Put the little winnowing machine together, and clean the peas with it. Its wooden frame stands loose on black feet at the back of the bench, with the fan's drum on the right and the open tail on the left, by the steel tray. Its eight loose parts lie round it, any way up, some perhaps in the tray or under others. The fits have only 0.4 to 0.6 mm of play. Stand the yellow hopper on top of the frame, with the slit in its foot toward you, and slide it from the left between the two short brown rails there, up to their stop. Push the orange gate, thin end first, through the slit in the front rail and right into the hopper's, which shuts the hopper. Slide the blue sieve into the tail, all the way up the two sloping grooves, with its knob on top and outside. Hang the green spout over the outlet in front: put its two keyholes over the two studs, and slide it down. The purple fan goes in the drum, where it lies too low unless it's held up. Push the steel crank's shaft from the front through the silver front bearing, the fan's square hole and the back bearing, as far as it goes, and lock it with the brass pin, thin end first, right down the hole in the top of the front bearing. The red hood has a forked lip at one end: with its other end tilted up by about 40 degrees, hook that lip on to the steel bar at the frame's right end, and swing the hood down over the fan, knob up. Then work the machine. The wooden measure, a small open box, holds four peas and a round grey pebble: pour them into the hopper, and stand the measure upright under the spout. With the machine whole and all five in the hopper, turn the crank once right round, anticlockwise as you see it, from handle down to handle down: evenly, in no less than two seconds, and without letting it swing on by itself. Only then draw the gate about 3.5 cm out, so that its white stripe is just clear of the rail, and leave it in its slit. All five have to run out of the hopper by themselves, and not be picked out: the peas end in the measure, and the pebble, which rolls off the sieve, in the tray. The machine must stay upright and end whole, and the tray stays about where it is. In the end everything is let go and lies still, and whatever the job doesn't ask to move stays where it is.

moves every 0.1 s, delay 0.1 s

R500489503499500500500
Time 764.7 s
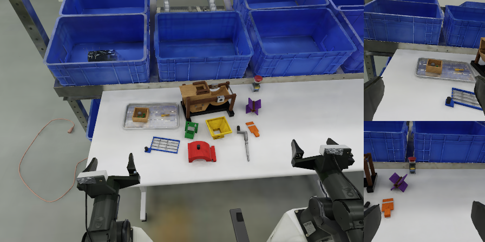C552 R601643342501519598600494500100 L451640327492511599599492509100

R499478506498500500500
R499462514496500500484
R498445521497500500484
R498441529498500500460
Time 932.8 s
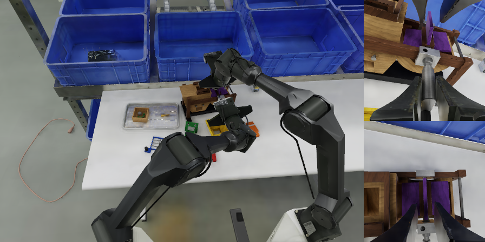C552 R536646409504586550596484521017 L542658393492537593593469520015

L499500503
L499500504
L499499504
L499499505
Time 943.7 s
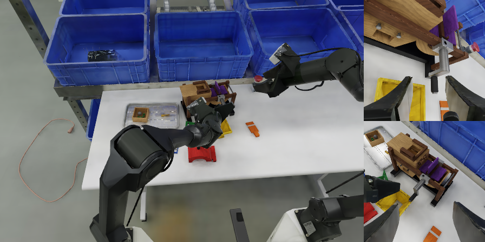C552 R564617380445567550562493578059 L531655383527553581570432521035

R502513502495503509500 L447514491467488467500
R497507505496503508500 L449516492465485468500
R494503507496502508500 L452519497463483471500
R493503507496501508500 L455522501461481472500
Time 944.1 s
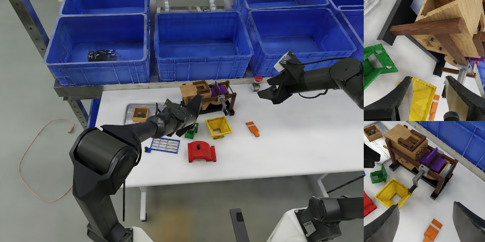C552 R567621379446567550563493577059 L513656381539565566541424551035

R493504507496501509500 L459524508462481476500
R493503507496501508500 L464522515464480478500
R493504506496501507500 L470523517467481481500
R495504505496501506500 L473523516468482483500
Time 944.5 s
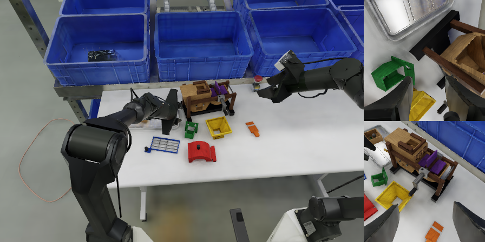C552 R566621379444566550564496577059 L498661384542577548515441580035

R496502503498501504500 L478521514471484485500
R498500501 L483519512473485486500
L486518509474486487500
L488516507474486488500
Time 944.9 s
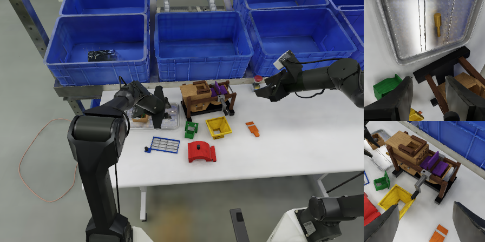C552 R565622380442565549565500576059 L487666389542584534499463593035

L489516505473486489500
L489515504473486490500
L491514506476486491500
L492513509478487492500
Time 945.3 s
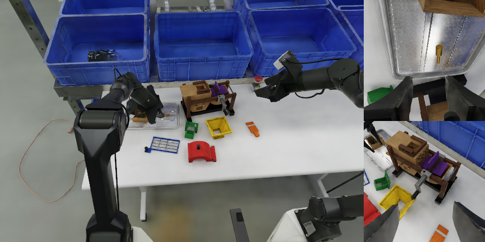C552 R565622380442565549565501576059 L479670394540589521486483598035

L496509512484489492500
L501507512489491492500
L507504505492494491500
L511502499493495490500
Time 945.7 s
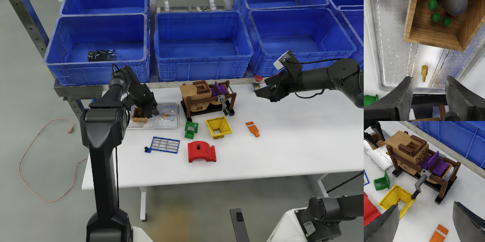C552 R565622380442565549565501576059 L474673400537592515478493597035

L513500495494496490500
L513500494494497490500
L514500494494497490500
L514499494494497490500
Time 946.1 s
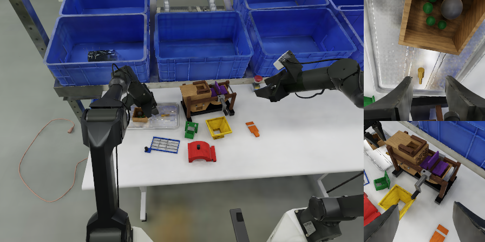C552 R565622380442565549565501576059 L473673400537592515477494597035

L513499495495497491500
L512497498497497493500
L509497500499498495500
L506498500500499497500
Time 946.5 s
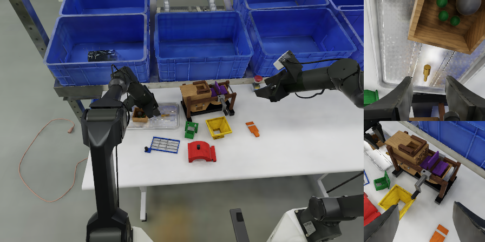C552 R565622380442565549565501576059 L476674399542590512474499597035

L503499500
hold
hold
hold
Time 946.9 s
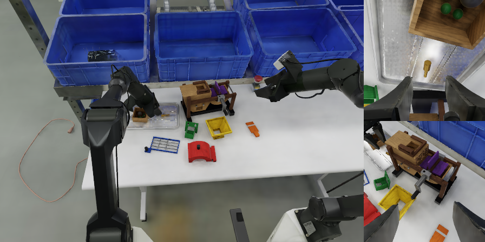C552 R565622380442565549565501576059 L477673399544589512473500596035

L502505501500505500500
L503511502500511499500
L506515502500510499500
L508517502500506499500
L509515501
